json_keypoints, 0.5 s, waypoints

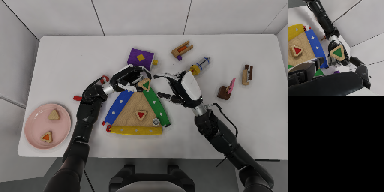R 404 -40 188, 18 92 -36, 61 18 77, 59, tips -14 112 173, -11 194 169, -14 119 104, -35 126 109, -55 129 107. L 425 5 172, -58 -73 36, 80 -58 13, 41, tips 3 118 176, 1 182 172, 10 120 106, 31 124 110, 49 127 105. Camera 150 -7 849, 32 2 -95, -2 -100 -3
{"right": {"points": [382.7, -150.0, 230.5, 380.0, -47.1, 157.1, 428.5, -32.8, 218.3], "thumb": [-13.7, 112.3, 172.8], "index": [-11.1, 194.4, 169.1], "middle": [-13.7, 119.1, 104.2], "ring": [-34.7, 125.6, 109.1], "little": [-54.6, 129.3, 106.5]}, "left": {"points": [494.8, 93.0, 129.6, 449.2, -12.2, 176.4, 400.0, 23.2, 168.2], "thumb": [3.3, 118.4, 175.6], "index": [1.2, 182.2, 171.9], "middle": [10.4, 120.4, 106.5], "ring": [30.7, 123.8, 110.2], "little": [48.7, 127.5, 104.9]}}

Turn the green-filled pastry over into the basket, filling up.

{"right": {"points": [394.1, -122.4, 224.8, 389.5, -23.4, 147.1, 433.9, -4.4, 206.2], "thumb": [-13.7, 112.1, 172.9], "index": [-11.1, 194.5, 169.1]}, "left": {"points": [494.7, 92.9, 129.8, 445.5, -9.6, 176.0, 403.6, 20.5, 169.0], "thumb": [3.4, 117.6, 175.8], "index": [1.2, 182.3, 172.0]}}
